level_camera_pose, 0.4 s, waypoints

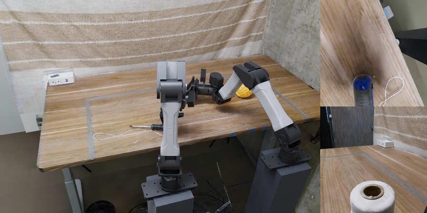R 107 797 1267, -99 0 15, 15 -1 99, 47. L 24 772 1002, 17 98 -8, -17 -5 -98, 56. Camera 832, 0 57 82, 100 0 0
R527699567401500515515499599047 L506693500517598492483495402056

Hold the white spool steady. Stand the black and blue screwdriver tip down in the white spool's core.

R527700567401500515515499599041 L506700503509600499488500401056
